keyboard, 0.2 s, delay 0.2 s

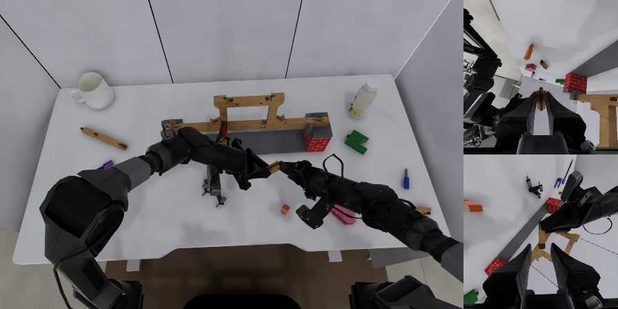R 126 649 274, -62 55 56, -58 -80 14, 34. L 67 679 290, 82 57 -4, -14 27 95, 17. Camera 834, -2 90 44, 100 2 0

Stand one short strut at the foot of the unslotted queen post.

R> a4 f5 w5 x6 L> x17
